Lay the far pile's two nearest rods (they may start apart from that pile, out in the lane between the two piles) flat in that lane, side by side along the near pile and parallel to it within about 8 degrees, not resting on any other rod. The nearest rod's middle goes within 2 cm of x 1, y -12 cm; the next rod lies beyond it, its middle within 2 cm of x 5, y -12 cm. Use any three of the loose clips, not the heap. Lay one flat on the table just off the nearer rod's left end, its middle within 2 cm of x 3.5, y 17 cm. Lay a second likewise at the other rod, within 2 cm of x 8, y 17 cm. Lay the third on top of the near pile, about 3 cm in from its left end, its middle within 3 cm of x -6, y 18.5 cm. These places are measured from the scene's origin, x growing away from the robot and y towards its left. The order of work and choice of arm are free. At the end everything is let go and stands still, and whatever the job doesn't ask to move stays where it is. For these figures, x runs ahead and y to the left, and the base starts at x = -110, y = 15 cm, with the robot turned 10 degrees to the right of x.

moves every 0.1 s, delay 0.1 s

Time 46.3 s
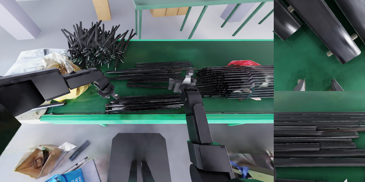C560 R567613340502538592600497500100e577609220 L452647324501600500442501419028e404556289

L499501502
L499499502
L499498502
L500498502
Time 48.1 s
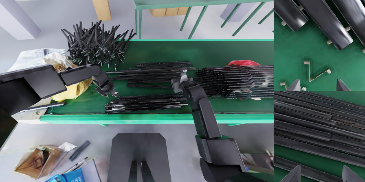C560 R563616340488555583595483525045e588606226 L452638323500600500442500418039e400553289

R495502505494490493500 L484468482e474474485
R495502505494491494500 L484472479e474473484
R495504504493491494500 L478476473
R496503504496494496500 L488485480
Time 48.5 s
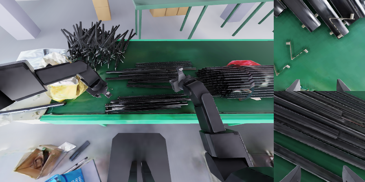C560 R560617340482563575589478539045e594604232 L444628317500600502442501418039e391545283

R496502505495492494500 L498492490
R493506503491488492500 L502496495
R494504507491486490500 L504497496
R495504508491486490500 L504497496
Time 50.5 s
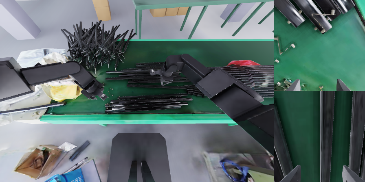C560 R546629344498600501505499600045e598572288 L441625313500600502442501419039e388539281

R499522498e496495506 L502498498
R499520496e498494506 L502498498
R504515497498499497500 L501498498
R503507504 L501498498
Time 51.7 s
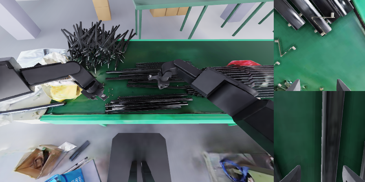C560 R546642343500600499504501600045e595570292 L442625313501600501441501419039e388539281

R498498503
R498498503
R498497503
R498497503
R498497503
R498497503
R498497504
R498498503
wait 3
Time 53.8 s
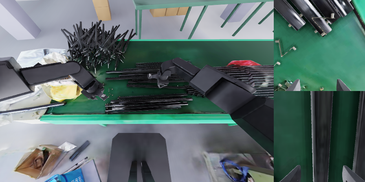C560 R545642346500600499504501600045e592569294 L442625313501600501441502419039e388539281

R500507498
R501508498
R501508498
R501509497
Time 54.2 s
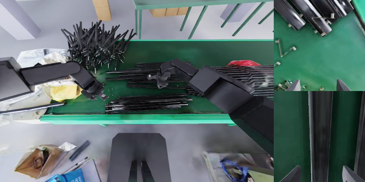C560 R545644346500600500504500600045e592569294 L442625313501600501441501419039e388539281

R501509498
R501509497
R501509497
R501508497
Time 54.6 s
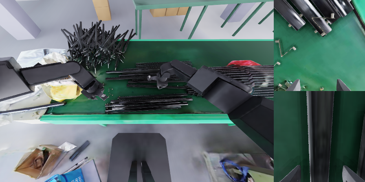C560 R545647347500600499504501600045e590569295 L442625313501600501441501419039e388539281

R500508497
R500508497
R500509497
R500500500500500500500
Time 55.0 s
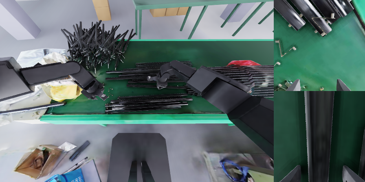C560 R545648347499600500503500600045e590569295 L443625313501600501441501419039e388539281

R500500500
hold
hold
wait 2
R500499499500500501460
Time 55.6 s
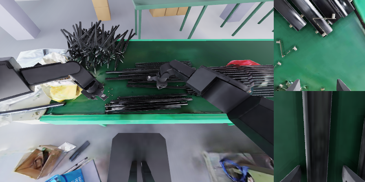C560 R545648347500600500503500600045e589569295 L442625313501600501441502419039e388539281

R500498499500500501460
R500498499500500500470
R500498499500500500481
R500498499500499501481
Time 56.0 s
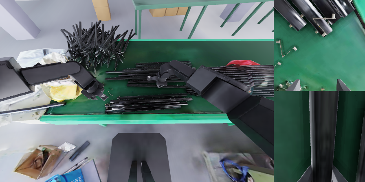C560 R545648347500600500504500600020e589569296 L442625313501600501441502419039e388539281

R500499499500499501481
R490494500
R479489501
R466489502
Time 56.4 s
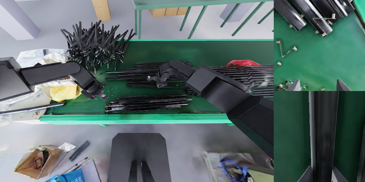C560 R544648347501600499504501600020e588569296 L442625313501600501441502419039e388539281

R458490503
R464491502
R472491492501497502490
R480491484501496501490
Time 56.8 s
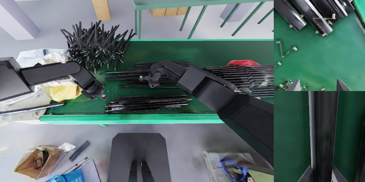C560 R530646346501600499502501600019e581571297 L442625313501600501441502419039e388539281

R482494484501496502490
R490499478499496503490
R497501476499496502490
R499500478500495502490
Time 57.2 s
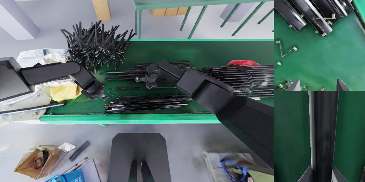C560 R525644341501600500497500600019e581573296 L442625313501600501441502419039e388539281

R502500482500496501490
R502499488
R502503491
R503507493e506498499
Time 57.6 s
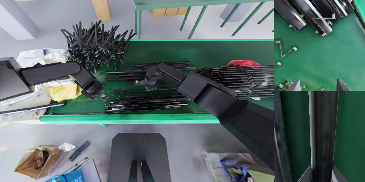C560 R524643336500600501492500600019e583575294 L442625313501600501441502419039e388539281

R504509493e506497500
R508508494
R506506497
R506506497
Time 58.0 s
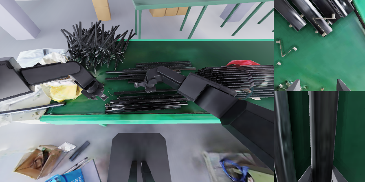C560 R523646334499600500492500600019e583575294 L442625313501600501441502419039e388539281

R507505497
R507504497
R507503498
R507503498
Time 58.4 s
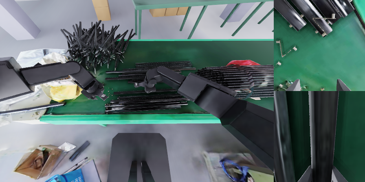C560 R522647334498600500492500600019e583575294 L442625313501600501441502419039e388539281

R507503498
R507503498
R507503498
R507503498
R507502499
R505502498
R502501498
R499501497
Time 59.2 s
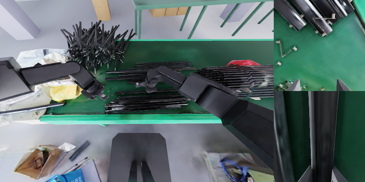C560 R524647335499600500493500600019e584575293 L442625313501600501441502419039e388539281

R498501497
R499501497
R499501497
R499501497
R499501497
R499501497
R499500498
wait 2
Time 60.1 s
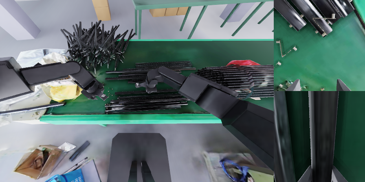C560 R525648334499600500493500600019e584575293 L442625313501600501441502419039e388539281

R499500499500500501514
R499499500500500501513
R499500500500500500512
R499499500
R499499499
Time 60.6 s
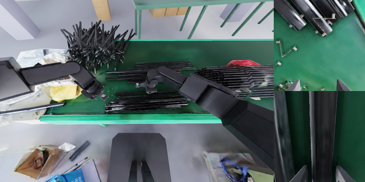C560 R525648334499600500493500600031e584575293 L442625313501600501441502419039e388539281

hold
hold
R499483500
R500466501
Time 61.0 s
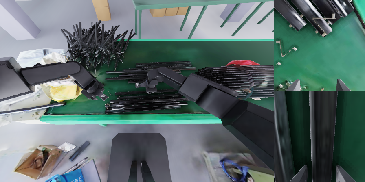C560 R525647334500600499493501600031e584575293 L442625313501600501441502419039e388539281

R511460517
R522460534502501503500
R529466544503504501500e513462520
R531476544503505500500e509464519
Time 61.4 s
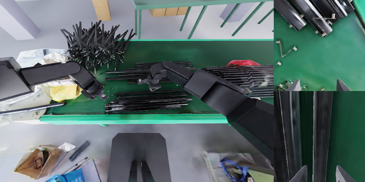C560 R529636337498600497491502600031e589570295 L442625313501600501441502419039e388539281

R533487535502502497500
R522495521500503498500
R522497521500503498500
R525494528
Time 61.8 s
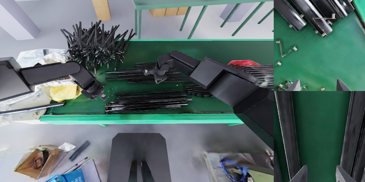C560 R538632347498600499493501600031e591561300 L442625313501600501441502419039e388539281

R528491534501504498500
R518491525501504499500
R506504513
R497513505
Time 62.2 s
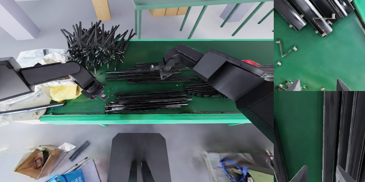C560 R548631356499600499497501600031e591556302 L442625313501600501441502419039e388539281

R495514503
R496512503
R497510503
R497507503
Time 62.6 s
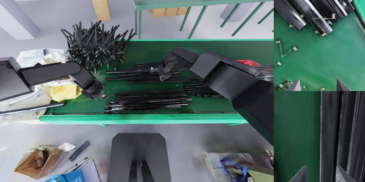C560 R548637357498600500497500600031e587557303 L442625313501600501441502419039e388539281

R497506503
R496505503
R496505503
R496505503
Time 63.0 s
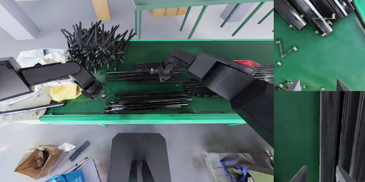C560 R549640357498600499497501600031e585557304 L442625313501600501441502419039e388539281

R496503502
R496500502
R495498503
R495498503
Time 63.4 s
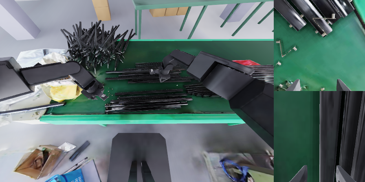C560 R549642357498600499497501600031e584557304 L442625313501600501441502419039e388539281

R495498503
R495498503
R495498502
R495498502
R494497503
R494497503
R494497503
R494497502
R494497503
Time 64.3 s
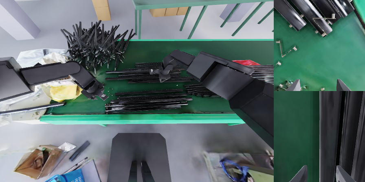C560 R549642357499600499497501600031e584557304 L442625313501600501441502419039e388539281

R494497503
R494497503
R494498502
R494498502
R494498502
R494497503
R494497503
R494497503
R494498502
R494498502
R494497502
R494497503
R494500504
R493503504
R494503504
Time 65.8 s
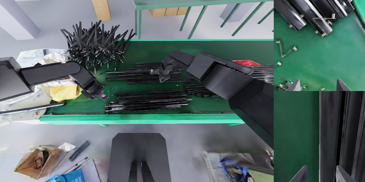C560 R549642357498600499497501600031e584557304 L442625313501600501441502419039e388539281

R494503504
R496504505
R496502504
R496501504
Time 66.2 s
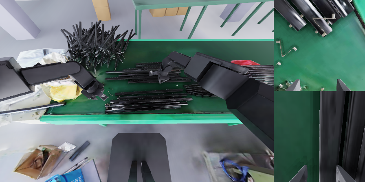C560 R548646357498600499497501600031e581557305 L442625313501600501441502419039e388539281

R496503502
R500500500
R500500500
hold
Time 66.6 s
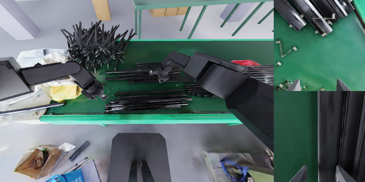C560 R549646358499600500497500600031e580557306 L442625313501600501441502419039e388539281

R497500500
R497500500
R497500500
R497501498
R497501496
R498502492
R498502490
R498503489
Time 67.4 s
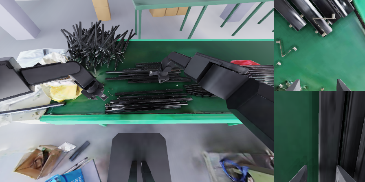C560 R549646358501600500496500600031e581558305 L442625313501600501441501419039e388539281

R497503489
R496503491
R496503494
R496503495
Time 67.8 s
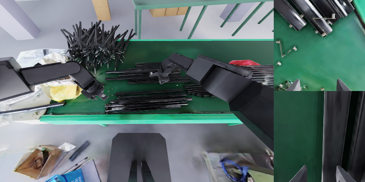C560 R549646356501600501496499600032e584559303 L442625313501600501441502419039e388539281

R497503495
R496504495
R496504496
R497503496
R497503496
R497500496
R497497496
R497496497
R496494501
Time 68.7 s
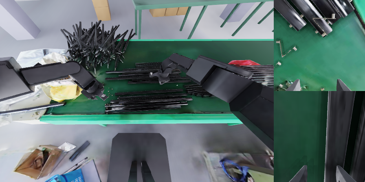C560 R549646354501600500496500600032e585559303 L442625313501600501441501419039e388539281

R496493505
R495493506
R495493509
R496495511
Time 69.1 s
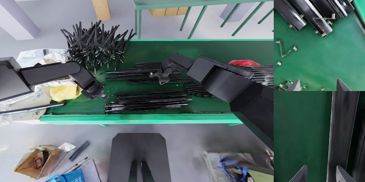C560 R549645354500600499496501600032e585559303 L442625313501600501441501419039e388539281

R496494513
R494494514
R494495513
R496495511
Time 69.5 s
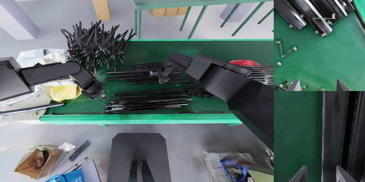C560 R549646356498600498497501600032e583558304 L442625313501600501441501419039e388539281

R497498508
R497501506
R497499506
R495498504
